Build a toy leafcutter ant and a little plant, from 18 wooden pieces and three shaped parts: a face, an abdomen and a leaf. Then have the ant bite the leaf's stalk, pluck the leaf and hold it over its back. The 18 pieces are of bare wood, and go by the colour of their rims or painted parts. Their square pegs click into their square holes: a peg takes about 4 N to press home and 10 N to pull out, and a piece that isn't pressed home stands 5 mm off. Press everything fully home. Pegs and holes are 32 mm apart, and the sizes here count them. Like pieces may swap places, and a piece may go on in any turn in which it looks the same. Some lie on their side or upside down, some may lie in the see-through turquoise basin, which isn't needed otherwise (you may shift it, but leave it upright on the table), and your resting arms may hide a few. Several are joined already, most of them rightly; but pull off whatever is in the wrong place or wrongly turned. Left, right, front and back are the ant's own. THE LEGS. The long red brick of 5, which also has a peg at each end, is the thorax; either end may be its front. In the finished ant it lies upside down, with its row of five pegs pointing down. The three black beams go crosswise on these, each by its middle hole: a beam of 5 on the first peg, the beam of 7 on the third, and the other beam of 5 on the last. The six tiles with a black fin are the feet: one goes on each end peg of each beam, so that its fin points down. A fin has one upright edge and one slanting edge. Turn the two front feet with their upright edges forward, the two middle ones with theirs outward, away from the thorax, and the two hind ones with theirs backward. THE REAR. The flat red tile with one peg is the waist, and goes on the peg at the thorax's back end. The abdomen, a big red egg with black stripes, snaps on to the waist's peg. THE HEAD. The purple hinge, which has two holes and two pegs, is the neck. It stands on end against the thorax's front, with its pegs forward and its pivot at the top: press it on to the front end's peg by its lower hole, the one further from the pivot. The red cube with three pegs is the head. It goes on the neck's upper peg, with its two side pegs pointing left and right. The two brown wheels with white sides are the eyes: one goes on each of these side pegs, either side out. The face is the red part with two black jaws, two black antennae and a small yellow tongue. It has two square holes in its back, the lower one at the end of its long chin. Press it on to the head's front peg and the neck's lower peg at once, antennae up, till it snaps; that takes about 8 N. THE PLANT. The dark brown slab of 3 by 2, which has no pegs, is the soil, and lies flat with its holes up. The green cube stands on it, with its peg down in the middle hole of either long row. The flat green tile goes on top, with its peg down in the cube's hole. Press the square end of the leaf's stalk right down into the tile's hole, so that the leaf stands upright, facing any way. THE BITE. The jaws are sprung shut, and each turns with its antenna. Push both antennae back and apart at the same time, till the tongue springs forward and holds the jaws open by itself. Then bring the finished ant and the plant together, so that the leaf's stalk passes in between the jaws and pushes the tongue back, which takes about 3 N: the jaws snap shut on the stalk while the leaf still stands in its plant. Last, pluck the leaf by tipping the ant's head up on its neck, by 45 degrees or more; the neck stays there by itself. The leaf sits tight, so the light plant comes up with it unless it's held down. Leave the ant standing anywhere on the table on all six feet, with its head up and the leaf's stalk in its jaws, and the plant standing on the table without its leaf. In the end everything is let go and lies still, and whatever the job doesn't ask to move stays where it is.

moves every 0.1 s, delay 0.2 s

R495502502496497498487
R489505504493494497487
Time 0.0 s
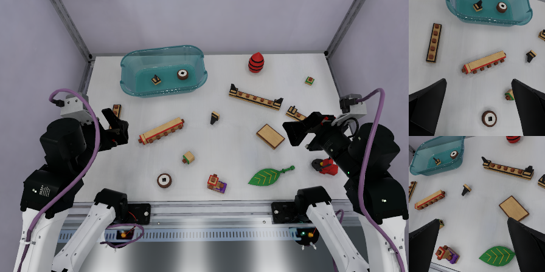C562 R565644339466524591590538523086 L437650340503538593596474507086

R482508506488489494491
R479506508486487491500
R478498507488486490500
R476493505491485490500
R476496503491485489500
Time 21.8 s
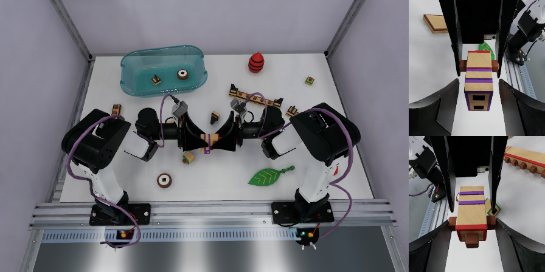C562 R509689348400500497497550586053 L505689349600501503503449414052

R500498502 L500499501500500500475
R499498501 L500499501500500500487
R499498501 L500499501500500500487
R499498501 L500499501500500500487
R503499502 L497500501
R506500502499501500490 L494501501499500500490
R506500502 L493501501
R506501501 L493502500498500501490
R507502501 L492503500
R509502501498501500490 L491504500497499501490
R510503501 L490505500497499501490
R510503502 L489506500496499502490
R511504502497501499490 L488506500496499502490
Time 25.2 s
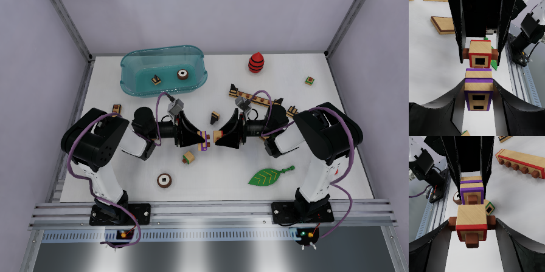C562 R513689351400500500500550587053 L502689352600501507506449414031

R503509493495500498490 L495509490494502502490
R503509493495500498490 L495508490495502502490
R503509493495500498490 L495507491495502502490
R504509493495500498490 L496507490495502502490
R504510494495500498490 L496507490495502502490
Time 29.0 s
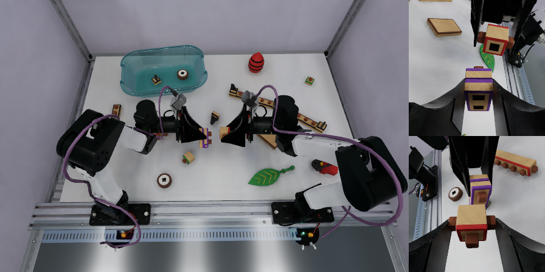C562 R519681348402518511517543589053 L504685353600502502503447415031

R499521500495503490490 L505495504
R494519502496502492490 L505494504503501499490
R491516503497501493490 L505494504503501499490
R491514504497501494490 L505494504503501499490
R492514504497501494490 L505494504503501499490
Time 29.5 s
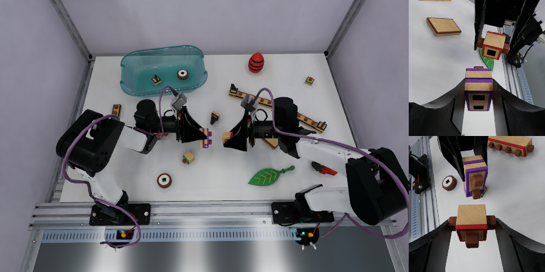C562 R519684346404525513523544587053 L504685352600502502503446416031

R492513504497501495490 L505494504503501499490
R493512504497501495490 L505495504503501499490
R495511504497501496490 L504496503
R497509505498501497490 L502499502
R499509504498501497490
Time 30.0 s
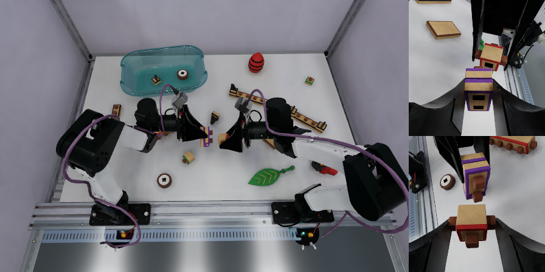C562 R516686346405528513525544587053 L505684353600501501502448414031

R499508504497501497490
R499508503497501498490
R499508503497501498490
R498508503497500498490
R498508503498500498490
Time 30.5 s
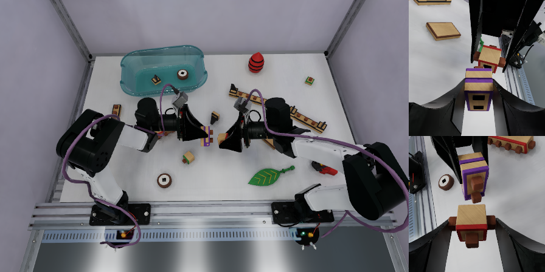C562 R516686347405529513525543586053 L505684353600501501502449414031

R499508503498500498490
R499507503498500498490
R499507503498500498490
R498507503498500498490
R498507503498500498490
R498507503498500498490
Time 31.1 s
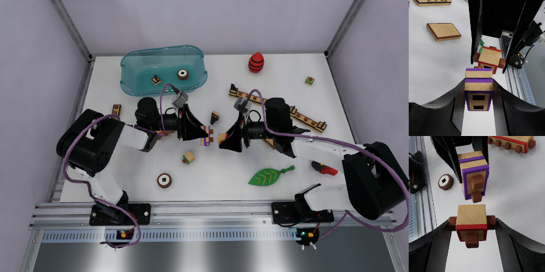C562 R516687347405529513525544586053 L505684354600501501502449414031

R498507503498500498490
R498507503498500498490
R499506502
R500504502
hold
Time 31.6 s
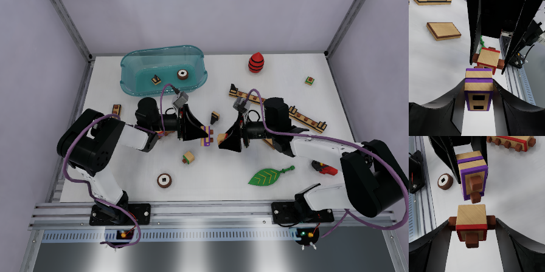C562 R516688347406530513526545586053 L505684354600501501502449414031

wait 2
R497502501499499500490
R494502501
R492503501499498501490
R492501501
R492498503501498503490
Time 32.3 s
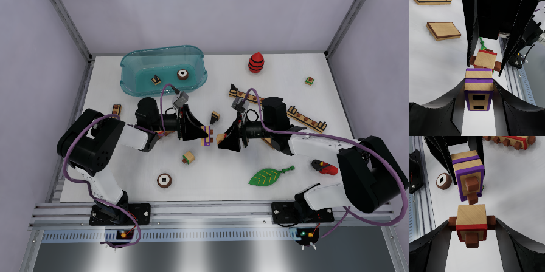C562 R514689347406532511526546585053 L505684354600501501502449414031

R491495504501498504490
R491494503502498504490
R492494502501498504490
R494493500502498504490
R496493500501499504490
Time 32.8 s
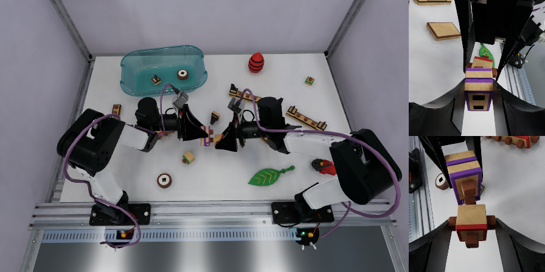C562 R512691348406531510524547585053 L505684354600501501502449414031

R497493500501499503490
R497494499501498503490
R498494498501498502490
R498494498501498502490
R498494498501498502490
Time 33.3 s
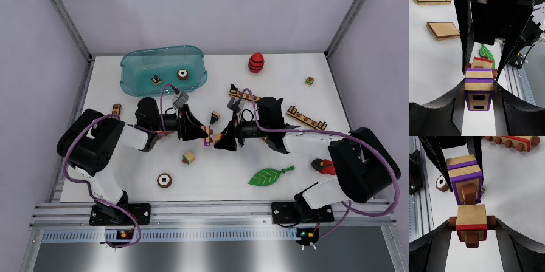C562 R512691349405530510524546585053 L505684354600501501502449414031

R498495498
R498495498
R498496498
R498496497
R498496497
R498496497
R499496497
R499496498
R499496498
R499496498
R499496498
R499496498
R499497498
R499497499
R499497499
R499498500
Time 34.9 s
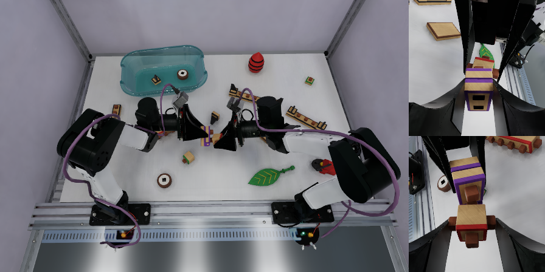C562 R512690348405530509522547586053 L505684354600501501502449414031

R499498500
R499498500
R499497500
R499497500
R499497500
R499497500
R499496500
R499497500
R499497500
R499497500
R499497500
R500497500
R500497500
R500497500
R500497500
R500497500
R500497500
R500497500
R500497500
R500498500
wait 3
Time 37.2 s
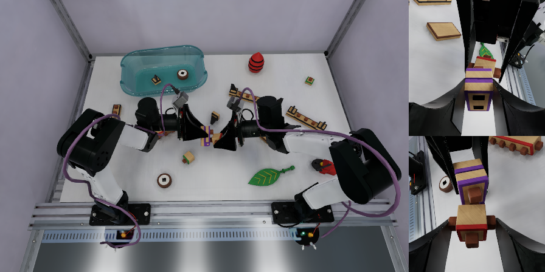C562 R511689348405529509522546586054 L505684354600501501502449414031

hold
R498501500500500498490
R497500500499500496490
R496499500499499497490 L500500500
R497500500500500497490 L501499500
R498502500 L502498500501500500490
R498504501 L502496500
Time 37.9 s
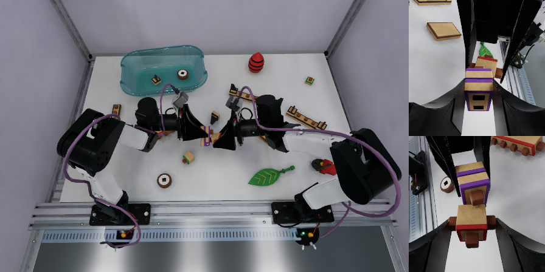C562 R511688348405530508522547585054 L505684354600501501502449414031

R499508501500500497490 L502494499502500499490
R500512501500501496490 L503492498503501498490
R502517501499502495490 L503490497504502498490
R503521502498503493490 L503488497505502497490
R504523501497503493490 L503486497505502497490
R505525501497503492490 L504485497505502497490
R505526501497503492490 L504485497506503497490
R505526501496503492490 L504485497506503497490
R505525500496503493490 L504484497506503497490
R504525500496503494490 L504484497506503497490
R503524501496501500490 L504485497505503497490
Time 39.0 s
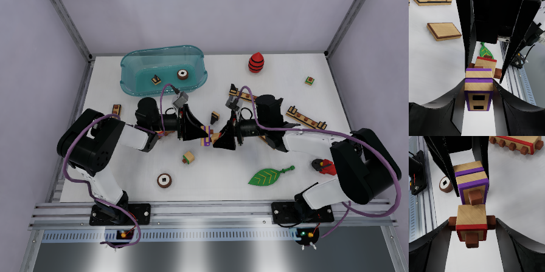C562 R511689348405531508523547585054 L505684354600501501502449414031

R502524501496500505490 L504485497505502497490
R500522501497498510490 L504486497505502497490
R499519499497498512490 L504487496504503497490
R497509498499496515490 L504488497503502498490
R496506498499496516490 L504489497503502498490
R495504498499496516490 L504491497503502498490
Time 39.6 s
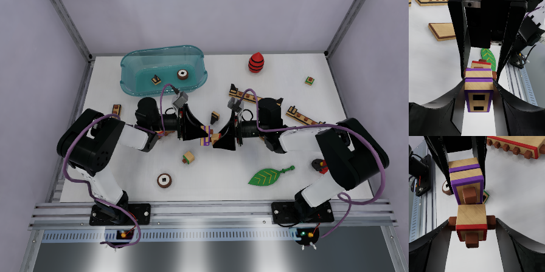C562 R510691349402518504512550586054 L505684354600501502502450414031

R494501497500497516490 L504491497503501498490
R493499495500498513490 L506491497504501498490
R492498494499498511490 L507492497504501498490
R491495494500499507490 L509491497504501498490
R490493494501499505490 L510490497505501498490
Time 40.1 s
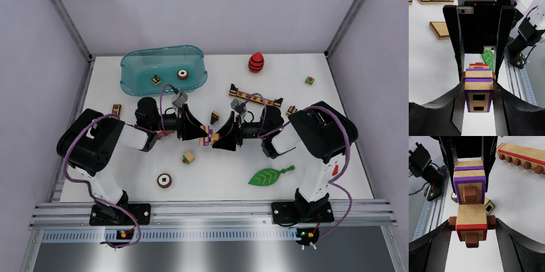C562 R509692349400500498498550586054 L505684354600502502503448414031

R489491495503499504490 L511489497505501497490
R489491494504499503490 L512489497506501497490
R489491494504500501490 L512489497506501497490
R489492494504500501490 L512490497506501498490
R489493495503500501490 L511491498506501498490
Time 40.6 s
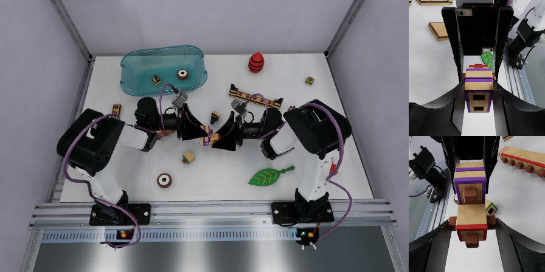C562 R509691349400498497497550586054 L505684354600501502502448414031

R489494494 L511492498505501498490
R489494494 L511493498505501498490
R489494494 L511492498505501498490
R490494494 L511492498505501498490
R489495494 L511493498505501498490
R489495494 L511493498505501499490
R489495494 L511493498505501498490
R490495494 L511493498505501498490
R489499495499501502490 L510494497504501499490
R489502496497502502490 L509496497503501499490
R487510497490499501490 L511495497504501499490
R486518497484496500490 L513493497504501499490
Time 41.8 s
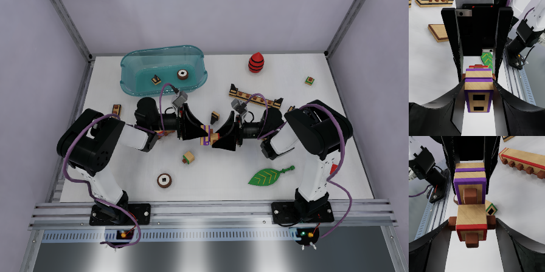C562 R509691349400498497497550587054 L505683354600501502502449414031

R486510496490499500490 L513493497505501499490
R486499496498502501490 L513490497507501497490
R488488495505507501490 L513486496509502496490
R489481494510509502490 L513486495509503496490
R489494493502508500490 L513487495509502497490
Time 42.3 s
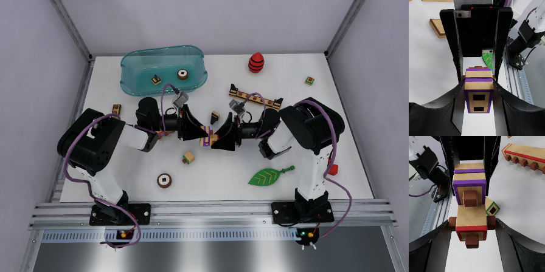C562 R508693349400497495495554584053 L505685354600502503504446416031

R489509495493505499490 L512490498507501498490
R489523496485502498490 L512493500506499499490
R490533495478502496490 L512493500506499499490
R490519498487501497490 L512491501507499498490
R490505501496500497490 L512487501509499496490
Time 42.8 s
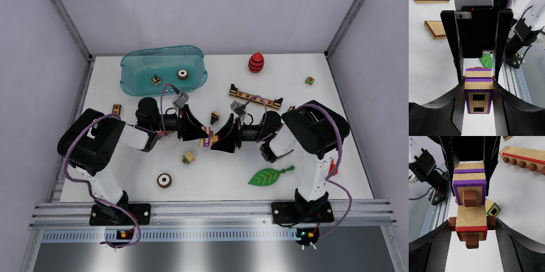C562 R508693347400497499498555584053 L505685353600503501502445417031

R491499502501501498490 L513482501512500495490
R491492504505500499490 L512482501512500495490
R491488504507499499490 L512483501511500496490
R490485504509498500490 L512484501511500496490
R490482504511498501490 L512485501510499496490
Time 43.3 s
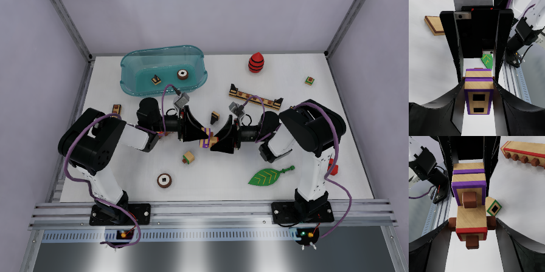C562 R507693347400499497498555584053 L505685353600502501502445416031

R490481505511498502490 L512487500509499497490
R490486503508499503490 L511488500507499497490
R490490502504500504490 L511490499506500498490
R490493500502501505490 L511491499506500498490
R490496500500502505490 L511491499505500498490
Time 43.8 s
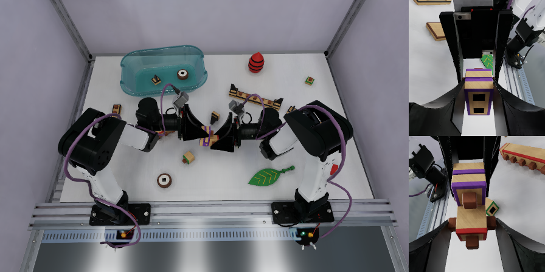C562 R508692348400500497498552585053 L506684354600501501501448415031

R490496499500502505490 L511491498505500498490
R491495498500501504490 L511491498505500498490
R491495498501501504490 L511491498506500498490
R491496498501501503490 L511491498506500498490
R491496498501501503490 L511492498506500498490
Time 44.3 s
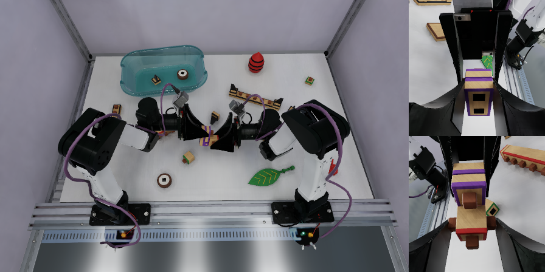C562 R507692348400499497497553585053 L506684354600501501502448415031

R491496499501501503490 L511492498506500498490
R491496499501501503490 L511491498506500498490
R491496498501501503490 L511491498506500498490
R491496498501501503490 L511491498506500498490
R491496498501501503490 L511491498506500498490
R494498499501501502490 L508494499504500499490
R496499499500500501490 L505496499503500499490
R498500499 L503498500502500500490
R499501499500500499490 L501499500500500500490
R499501500
R501503499498500499490 L499500500
R503505499497500498490 L497500501
R503506498497500498490 L497500501
R503506498497500498490 L497500501
R503506498497500498490 L498500501
R503506498497500498490
R503506498497500498490
R502506497497500498490
R502506497497500498490
R502506497497500498490
R502506498497500498490
R502506498497500498490
R502506497497500498490
R502506497497500498490
R502506497497500498490
R502506497497500498490
R502506497497500498490
R502505497497500498490
R502505497497499498490
R502505497497499499490
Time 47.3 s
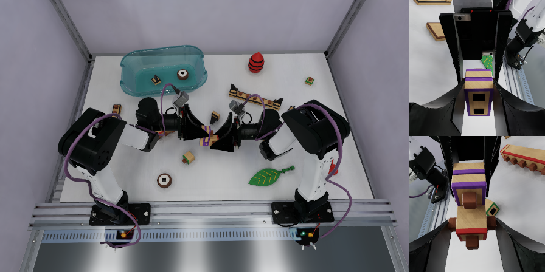C562 R507692348400499497497553585053 L506684354600501501501448415031

R502505497497500499490
R501505497
R501503498498500499490
R500501500500500499490 L500500500
L500500500500500500522
L500499500500500500522
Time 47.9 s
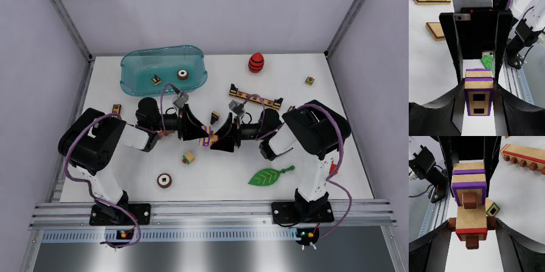C562 R507692348400499497497553585053 L506684354600501501501448415031

L501500501500500500519
R500499502 L504500498
R500498503 L505500497
R500498503502502501490 L505500497
R500498503 L505500497
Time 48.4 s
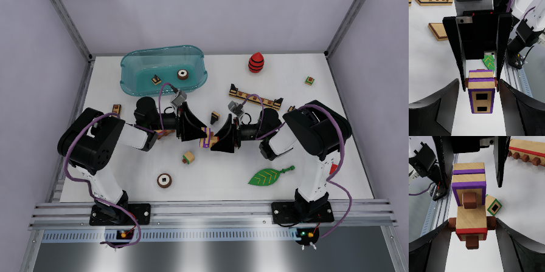C562 R508693347400501495497555584053 L504684355600501502502448415052

R499498503 L491494498
R500498503 L478488499
R500498503 L479488499
R500498503 L476483498500501500500
R500498503 L475484497499502501500
R500498503 L476487497497502501500
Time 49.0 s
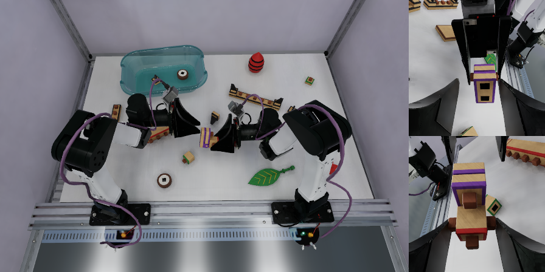C562 R508693347400501495497555584053 L497680358600499504503450413052

R496499508499503500490 L477479504498499501500
R493501513496504498490 L484472508500499501500
R490502517494505497490 L486465512501498500500
R490500519495505498490 L490472509
R486502524492507496490 L488475507497496500500
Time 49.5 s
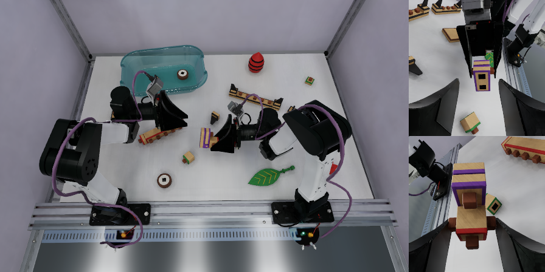C562 R507694348400503496498558581053 L486671362600499507506453412052

R482505528488509494490 L487475506493494501500
R482505526487508494490 L488475505493494501500
R479505531485510492490 L485470506492492500500
R478506534483511490490 L482472506491491500500
R476508534480512488490 L487483504489493500500
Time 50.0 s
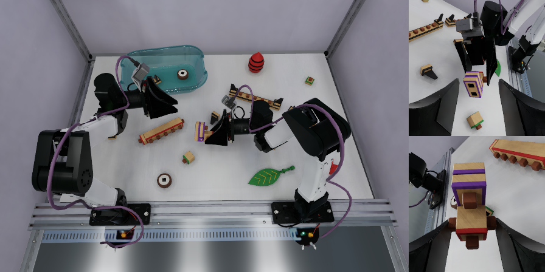C562 R502694355400508501506565576053 L479660367599499515513455411052

R477511532478513486490 L495490500491496500500
R481516525476513483490 L504498496492499500500
R483520521475513482490 L506502495492500500500
R486520518476513481490 L506501495494500500500
R488520515477513480490 L506499496495500500500
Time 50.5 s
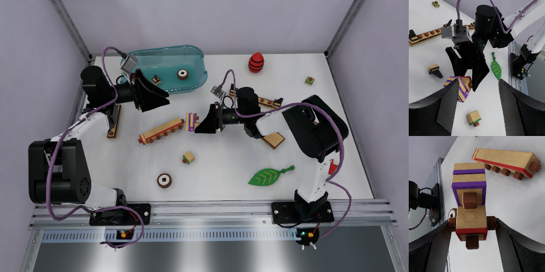C562 R494695365403524507524577560053 L474656369598500521518451415052

R491521511478513479490 L506498496497500500500
R493521508478513478490 L506498496
R496522503479512477490 L506498496
R499522501479512476490 L506498496
R502523498480512475490 L506498496
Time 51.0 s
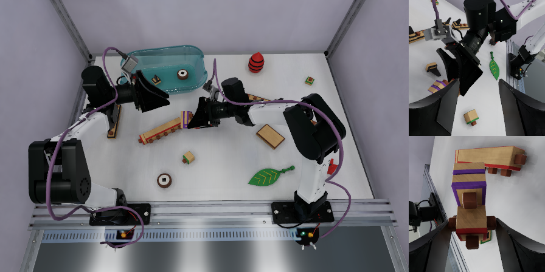C562 R489696368412547510546579539053 L474656369598500521518449416052

R504524495481511474490 L506498496
R508524492482511473490 L506498496
R510524490483510473490 L505498497
R514522487484510472490 L504499498
R516520486485509472490 L504500500
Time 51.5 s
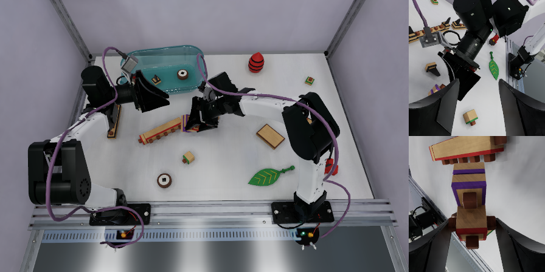C562 R490699365429570506569569521053 L475656368598500521518449416052

R520517484486509471490 L503501501
R522514482486508471490 L503501501
R525511480487507470490 L503501501
R528509479488506469490 L502500501
R531506477489506468490
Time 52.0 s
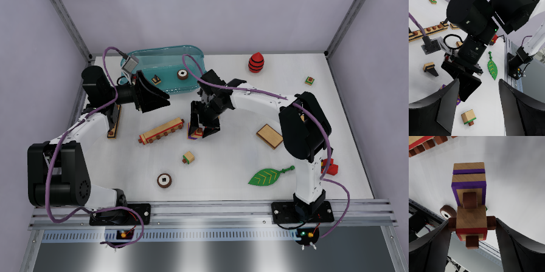C562 R494700359452588499587548508053 L475656368598500521518448416052

R534503476490505468490
R538503474490504467490
R540503474490503466490
R533506481492503473490
R525518486494503479490
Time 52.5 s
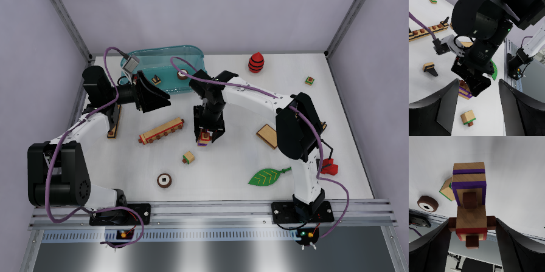C562 R503697351480597490598521504053 L475656368598501521518448417052

R519526492496503485490
R514530496498503488490
R512533496498503489490
R509532497498502491490
R506529499499502493490
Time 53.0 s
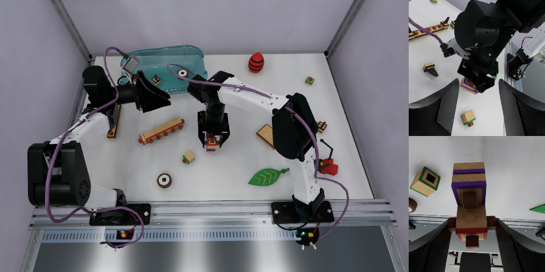C562 R509700348493599486600507503053 L475656368598501521518448417052

R505527500500502493490
R505526500500502493490
R505526500500502493490
R506526499499502493490
R506523499499502493490
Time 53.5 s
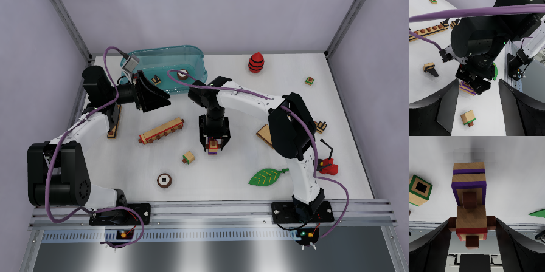C562 R509704348494599486600506503053 L475656368598501521518448417052

R506520499499502493490
R505518499499502494490
R506517499499502494490
R506517499499502493490
R506516498499502493490
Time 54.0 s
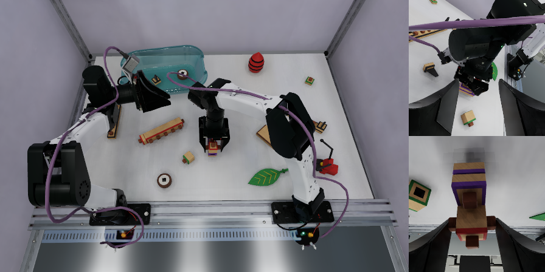C562 R509706348495599486600506503053 L475656368598501521518448417052

R506516499499502493490
R506516499499502493490
R506516499499502494490
R506516499499502494490
R506515499499502494490
R506515498499502493490
R506515498499502493490
R506515498499502493490
R506515498499502493490
R506515499499502493490
R506514498499502494490
R505509499500502496490
R504504500
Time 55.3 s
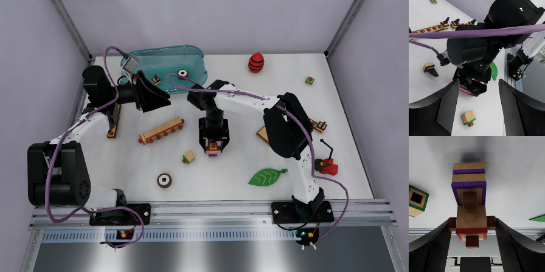C562 R509709347498599485600502502053 L475656368598501521518448417052

R503503500
R502502500
R502501500
hold
hold
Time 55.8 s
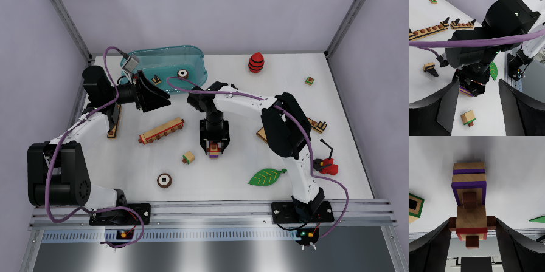C562 R510710347499599485600501502053 L475656368598501521518448417052

hold
R501501500500500499521
R501501500500500499521
R501500500500500499518
hold
hold
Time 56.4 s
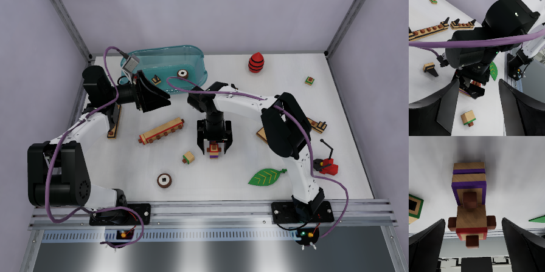C562 R510710347500599485600501501073 L475656368598501521518448417052

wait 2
R499486503501500501500
R498471505502500502500
R498456507503500503500
R497457507503500503500
R502452506504500504500
R507447504503500503500
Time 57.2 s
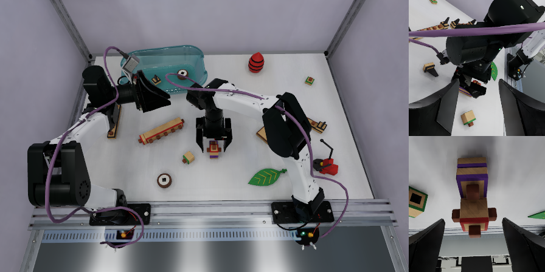C562 R509705349499599486600502501073 L475656368598501521518448417052

R509440505504501504500
R511434507507501507500 L507505506501497501500
R517435508509501509500 L513510513501494501500
R523438508509501510500 L518514518502492502500
R525441509511501511500 L521522525504489503500
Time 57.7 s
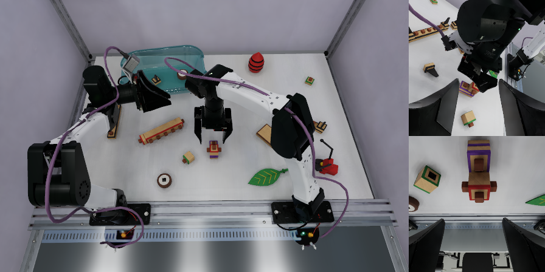C562 R509690350494599490600506500073 L477656368598501522519448417052

R524445509512500511500 L523528531505486505500
R523451507511499511500 L524529532507485506500
R524454505511499510500 L524532531508483507500
R525457504511499510500 L524533531509482508500
R524461503511499509500 L521532529509482508500
